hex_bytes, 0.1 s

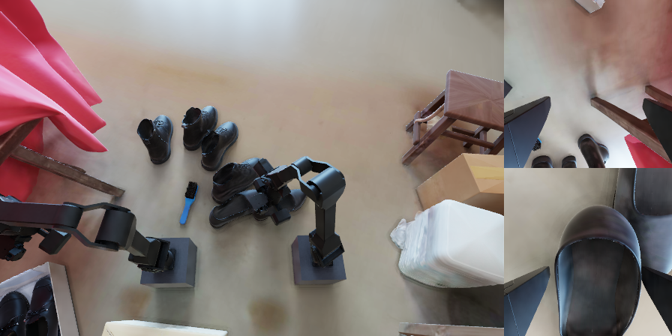R 69 1017 358, -12 99 -7, -44 1 90, 86. L -562 759 209, -18 97 19, -84 -25 48, 86. Camera 1085, 1 89 46, 100 -1 0

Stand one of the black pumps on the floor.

7FE7FD813800800800000800800800800800800002
